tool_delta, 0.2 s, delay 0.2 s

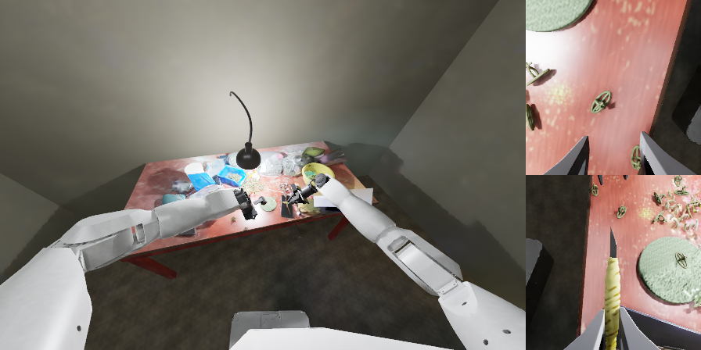R 155 699 464, -72 67 -15, -21 0 98, 10. L -55 759 417, 22 97 11, 43 1 -90, 35. Base. Camera 839, 1 72 70, 100 -1 0

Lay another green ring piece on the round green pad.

R500500500500500500490 L459522486499500504506 B500500500
